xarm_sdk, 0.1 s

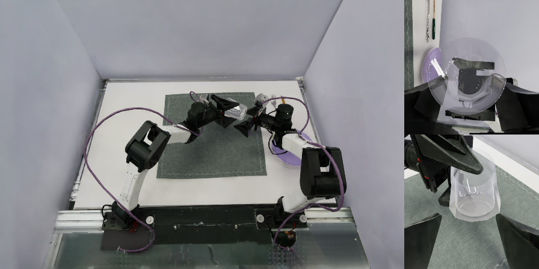R 394 -168 157, 55 81 -20, 82 -57 -7, 91. L 421 -136 170, 51 -86 -6, 19 5 98, 76. Camera -161 15 957, 51 -1 -86, -1 -100 0
right.set_servo_cartesian([394.4, -167.8, 157.1, -161.3, -77.9, 36.6])
right.set_gripper_position(841)
left.set_servo_cartesian([421.4, -136.2, 170.3, 93.6, 10.8, 31.7])
left.set_gripper_position(703)

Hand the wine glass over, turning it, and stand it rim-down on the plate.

right.set_servo_cartesian([412.1, -162.1, 174.9, -175.7, -80.9, 49.2])
right.set_gripper_position(850)
left.set_servo_cartesian([421.5, -136.1, 170.3, 93.6, 10.8, 31.8])
left.set_gripper_position(637)
